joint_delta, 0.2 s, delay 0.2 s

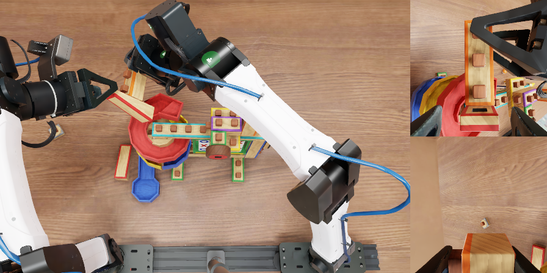R joints 43 120 119 -44 -16 63, 390 166 277, 33 67 -67, -8 -69 -72, 43. L joints 19 83 87 -76 50 7, 313 221 314, 43 -67 -61, -12 -71 69, 54. Camera 26 42 910, 31 -2 -95, -1 -100 2

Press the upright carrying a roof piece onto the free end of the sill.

R500500500500500500457 L449476421600486409499
